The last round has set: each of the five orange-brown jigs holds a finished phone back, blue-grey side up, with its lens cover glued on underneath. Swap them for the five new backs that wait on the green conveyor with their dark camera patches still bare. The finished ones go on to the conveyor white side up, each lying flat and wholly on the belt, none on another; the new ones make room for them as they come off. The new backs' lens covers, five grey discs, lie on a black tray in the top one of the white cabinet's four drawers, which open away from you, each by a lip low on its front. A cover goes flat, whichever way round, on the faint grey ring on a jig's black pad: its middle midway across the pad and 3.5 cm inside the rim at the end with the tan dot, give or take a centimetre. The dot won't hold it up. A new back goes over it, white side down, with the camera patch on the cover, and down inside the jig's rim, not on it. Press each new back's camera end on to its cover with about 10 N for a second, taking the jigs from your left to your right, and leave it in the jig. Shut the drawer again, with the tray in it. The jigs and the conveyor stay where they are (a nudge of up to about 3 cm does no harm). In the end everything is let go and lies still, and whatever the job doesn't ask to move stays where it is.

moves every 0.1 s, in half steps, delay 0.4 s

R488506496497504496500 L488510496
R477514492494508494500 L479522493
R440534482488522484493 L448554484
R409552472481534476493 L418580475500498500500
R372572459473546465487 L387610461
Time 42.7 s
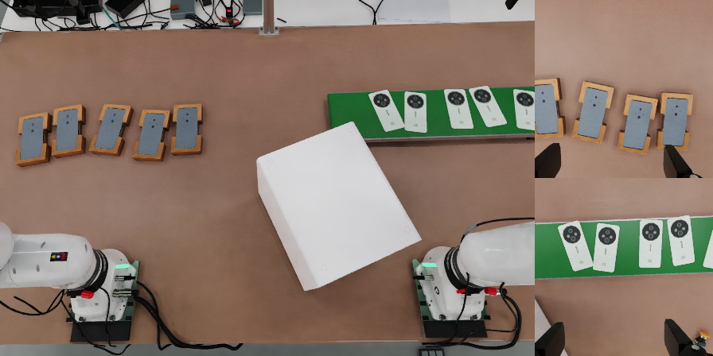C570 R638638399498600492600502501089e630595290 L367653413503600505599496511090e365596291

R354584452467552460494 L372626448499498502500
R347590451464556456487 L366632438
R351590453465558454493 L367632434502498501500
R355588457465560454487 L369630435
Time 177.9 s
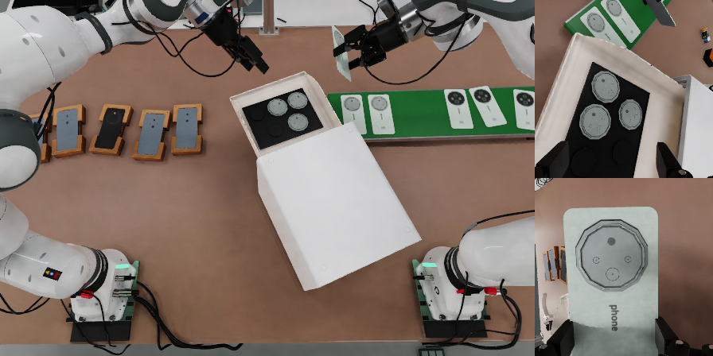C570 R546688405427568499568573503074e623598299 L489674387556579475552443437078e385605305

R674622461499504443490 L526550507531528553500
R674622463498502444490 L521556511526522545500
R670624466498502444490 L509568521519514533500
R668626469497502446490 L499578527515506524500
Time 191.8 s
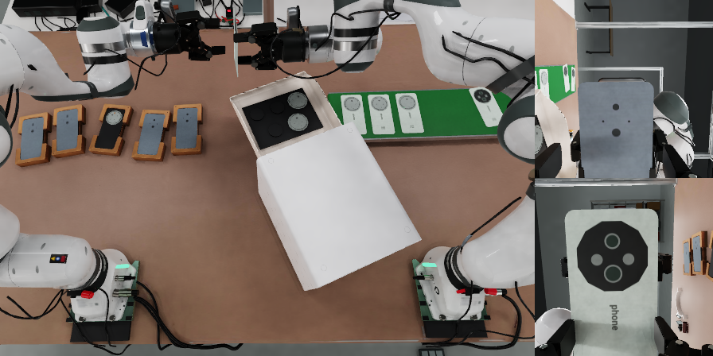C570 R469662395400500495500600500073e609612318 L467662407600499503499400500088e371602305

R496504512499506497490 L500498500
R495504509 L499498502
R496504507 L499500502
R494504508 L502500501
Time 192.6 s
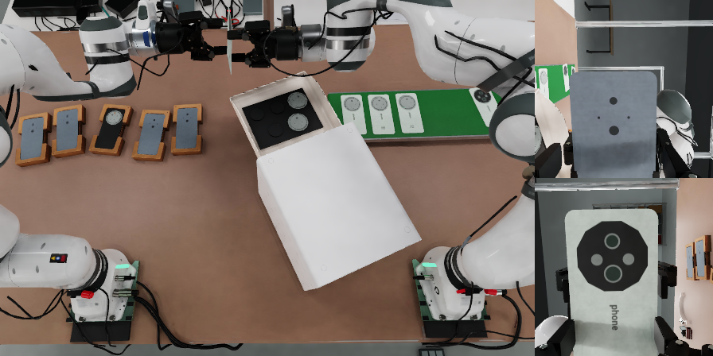C570 R466661397400500497500600500073e607614320 L469662406600500503500400499088e371602305

R495502502
R495502502
R496502503
hold
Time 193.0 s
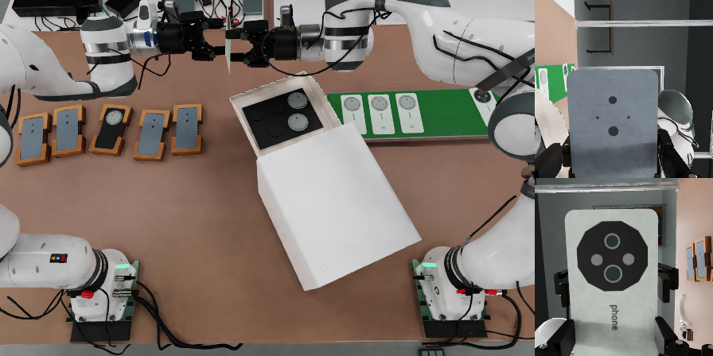C570 R466661397400500498500600499073e607615321 L470662406600500502500400499088e371602305

hold
hold
hold
hold
hold
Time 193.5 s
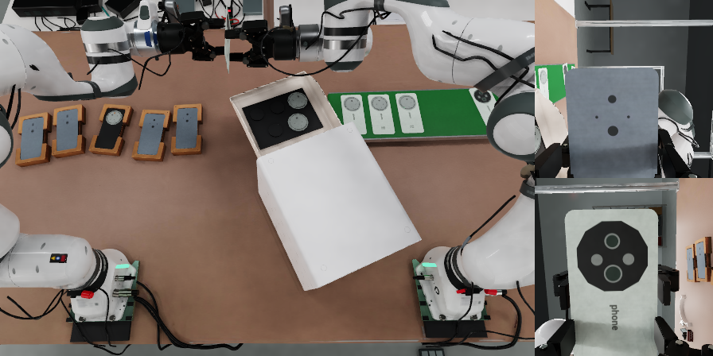C570 R465662398400500498500600499073e606615321 L470662406600500502500400500088e371602305

L502500501500500500478
L502500501500500500478
L502500501500500500479
L503500499500500500492
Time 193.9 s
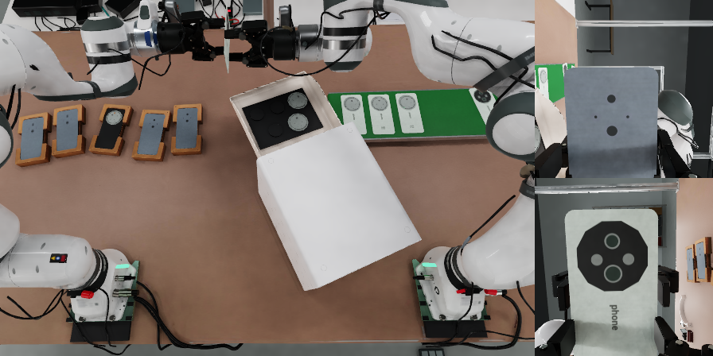C570 R465662398400500498500600499073e606615321 L470662406600500502500400500088e371602305

L503500499500500500492
L503500499500500500492
R501500498501498498516
R501500498501498498516
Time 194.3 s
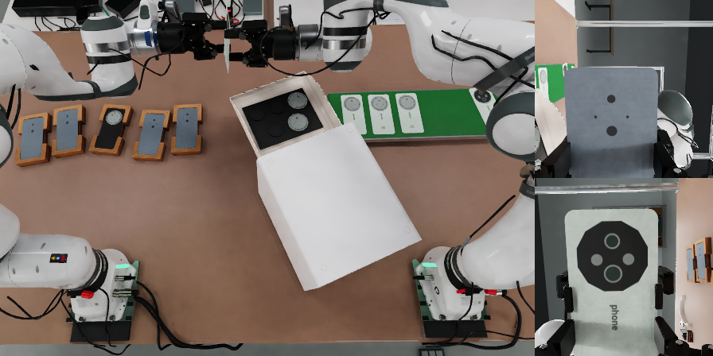C570 R465662398400500498500600499073e606615321 L470662407600500502500400500073e371602305

R501500498501498498516 L492502498
R502500496501498498506 L480506499501500503490
R502502496 L444522495501500512490
R502502496 L409538492500500521490
L368568484501504537490
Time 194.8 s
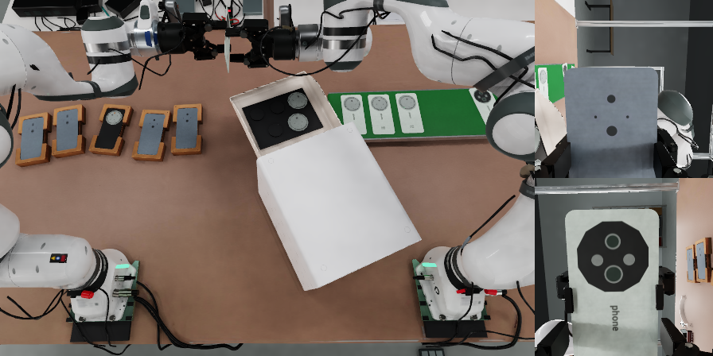C570 R465662398400500498500600499083e606615321 L470662407600500502500400500073e371602305

L341588472502504548490
L326600462501506557490
L322606455501506562490
L324610452501506566490
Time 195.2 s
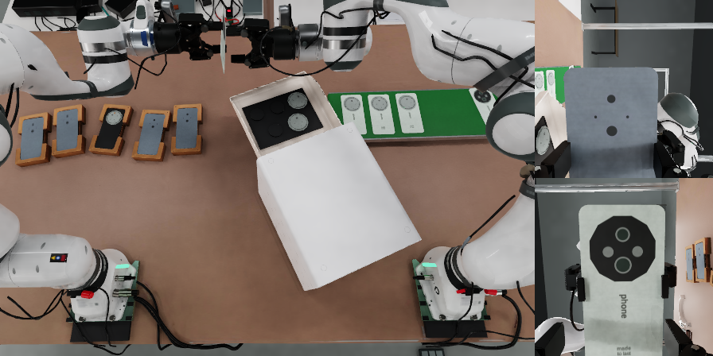C570 R465662398400500498500600500089e606615321 L467664408600502503502400500073e371602306

L327612451503504567490
L327612451503504567490
L325612450501504566490
L325612450501506566490
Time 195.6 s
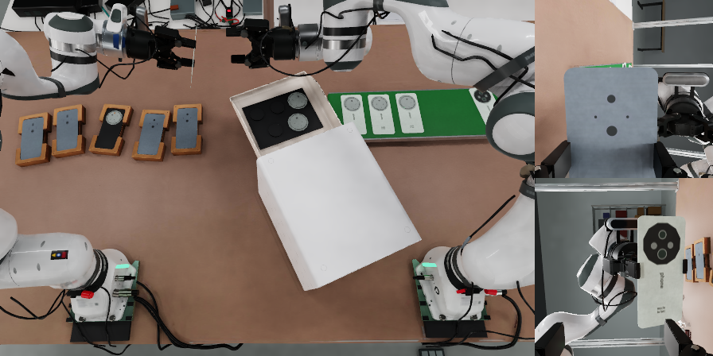C570 R465662398400500497500600500089e606615321 L444679408596528501528404499073e367601303

L323612449499506565490
L323612449499506565490
L323612449499506565490
L323612449499506565490
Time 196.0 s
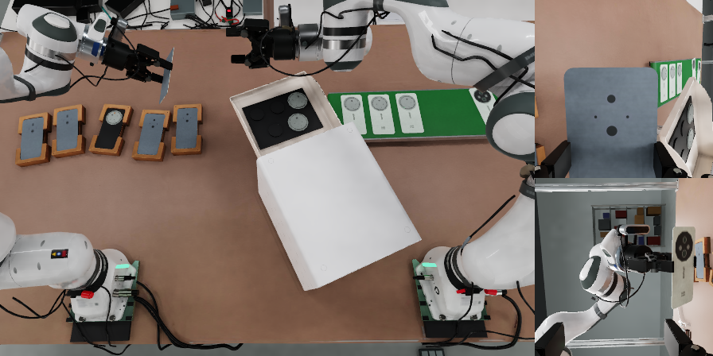C570 R465662398400500497500600500089e606615321 L416700405579562500562421497073e365599300

L324614452499506565490
L326616453500506564490
L327618456500506564490
L344616458499506558490
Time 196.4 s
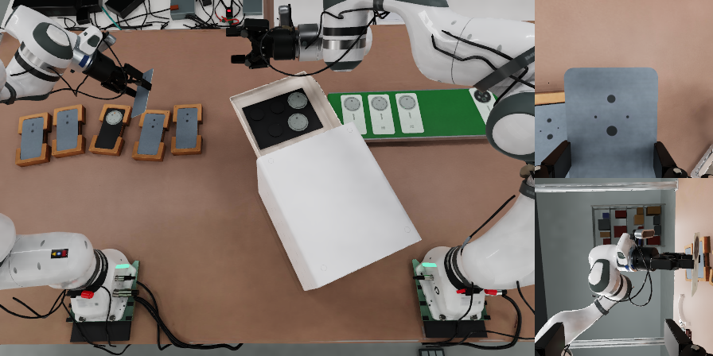C570 R465662398400500497500600499089e606615321 L391718402554584500584446494073e363599300

L363612459498506551490
L399602464496506538490
L426594470496506529490
L452570475495504518490
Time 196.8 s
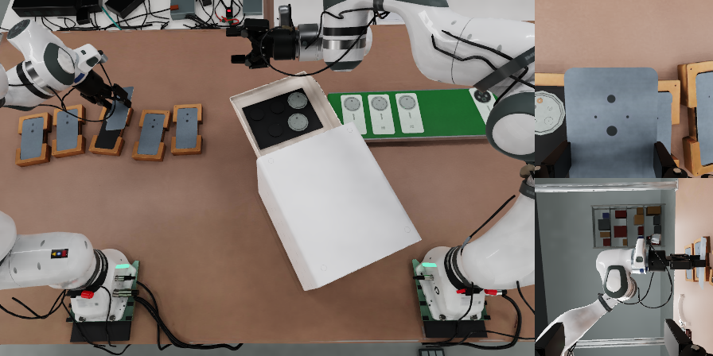C570 R465662398400500497500600499089e606615321 L365735399523597501597477493073e362601302

L469552477496504512490
L478528477496504507490
L479510480496504507490
L479500480496504507490
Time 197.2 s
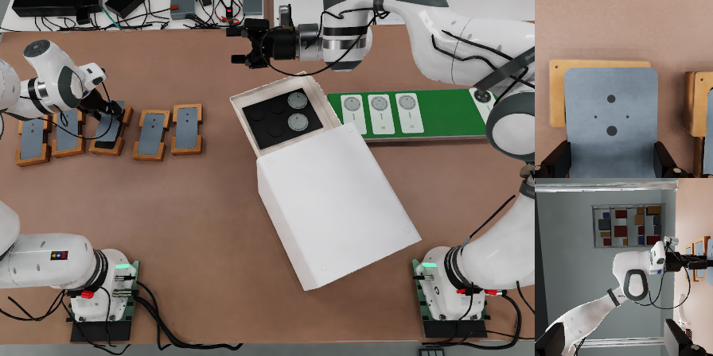C570 R465662398400500497500600499089e606615321 L351750397505600502600495492073e362604309

L481498481494504506490
L482498479494504506490
L482500479495502504490
L483502480495502504490
